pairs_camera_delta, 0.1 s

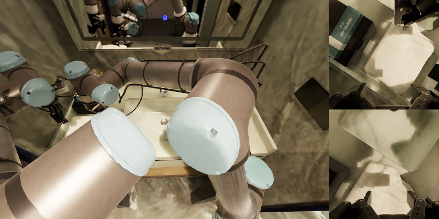R -323 52 728, -6 62 78, 58 66 -48, 72. L -481 29 674, -6 56 83, 56 70 -44, 88. Camera 751, 2 -60 -80

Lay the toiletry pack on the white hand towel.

R: position x=-1 y=-7 z=-3 rotation rx=+0.0 ry=+0.1 rz=+1.8 grip=-1 | L: position x=+3 y=-17 z=-18 rotation rx=-0.6 ry=+0.2 rz=+2.8
